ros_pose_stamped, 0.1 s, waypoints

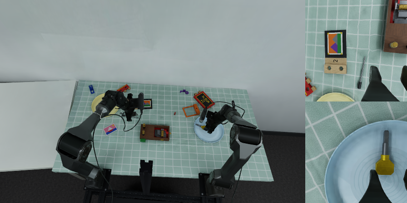R 319 -299 39, 8 21 -98, 92 -39 -1, 37. L 314 125 183, 22 -33 -92, -97 -7 -21, 36. Camera -141 30 1025, 53 1 -85, 6 -100 3
right_pose: {position: {x: 0.3194, y: -0.2988, z: 0.0387}, orientation: {x: -0.830, y: -0.547, z: -0.090, w: 0.065}}
right_gripper: {position: 0.0371}
left_pose: {position: {x: 0.3145, y: 0.1252, z: 0.1833}, orientation: {x: 0.702, y: -0.682, z: 0.200, w: 0.042}}
left_gripper: {position: 0.0357}

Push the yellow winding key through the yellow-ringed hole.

right_pose: {position: {x: 0.3199, y: -0.2951, z: 0.0262}, orientation: {x: -0.833, y: -0.542, z: -0.089, w: 0.066}}
right_gripper: {position: 0.0379}
left_pose: {position: {x: 0.3144, y: 0.1250, z: 0.1832}, orientation: {x: 0.701, y: -0.683, z: 0.200, w: 0.044}}
left_gripper: {position: 0.0352}
